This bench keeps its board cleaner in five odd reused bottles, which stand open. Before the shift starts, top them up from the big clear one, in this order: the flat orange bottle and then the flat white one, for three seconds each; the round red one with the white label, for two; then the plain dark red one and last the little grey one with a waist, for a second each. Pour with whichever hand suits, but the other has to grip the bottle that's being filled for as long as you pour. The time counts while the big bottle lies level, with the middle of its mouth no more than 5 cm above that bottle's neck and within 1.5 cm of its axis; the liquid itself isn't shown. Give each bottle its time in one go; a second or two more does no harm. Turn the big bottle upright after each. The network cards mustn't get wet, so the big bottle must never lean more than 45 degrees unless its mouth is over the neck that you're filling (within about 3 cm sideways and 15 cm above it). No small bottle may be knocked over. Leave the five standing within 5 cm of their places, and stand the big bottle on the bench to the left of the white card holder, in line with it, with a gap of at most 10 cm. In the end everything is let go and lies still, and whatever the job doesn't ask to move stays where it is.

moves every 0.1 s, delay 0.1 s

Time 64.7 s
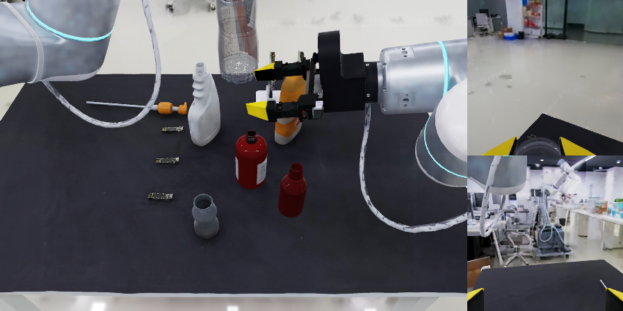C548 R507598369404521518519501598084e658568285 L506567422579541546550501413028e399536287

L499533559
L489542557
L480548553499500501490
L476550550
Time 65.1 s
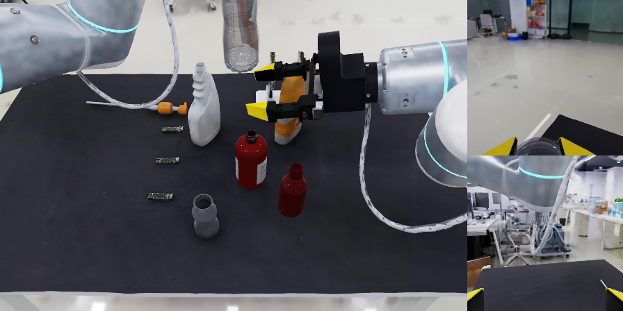C548 R507598369404521518519501598084e658568285 L506577440579541546549501413028e408548299

L474551544499500501490
L475553538
L483552525
L490551513499500500490
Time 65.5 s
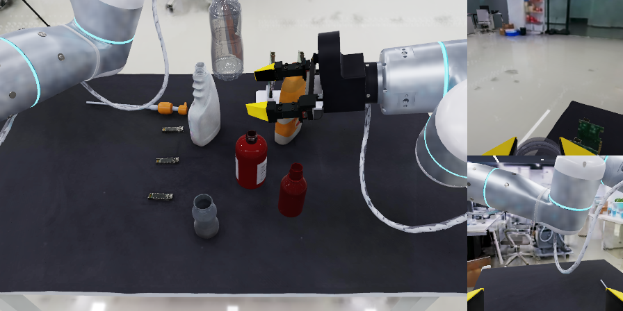C548 R507598369404521518519501598084e658568285 L497595455579542545548502412028e412563308

L498545503
L499540501
L500531500
L501525498
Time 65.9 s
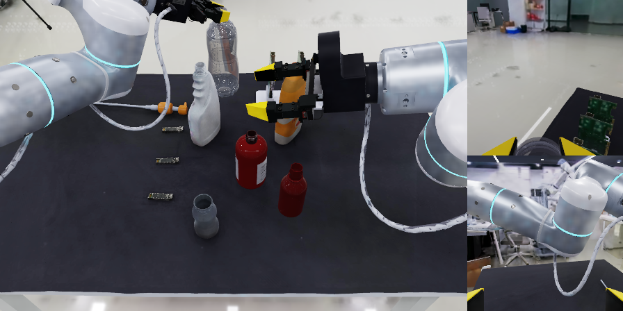C548 R507598369404521518519501598084e658568285 L496611457579543544548502412028e412572311

L501516499e495511503
L500510499e495508502
L499505500
L499504500
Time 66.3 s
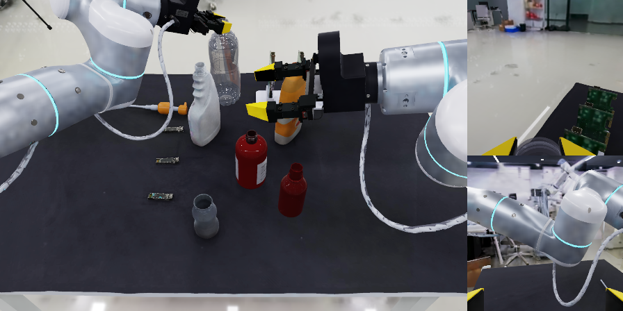C548 R507598369404521518519501598084e658568285 L496616457579543544548501412028e411575312

L500503500
L500502500
hold
hold
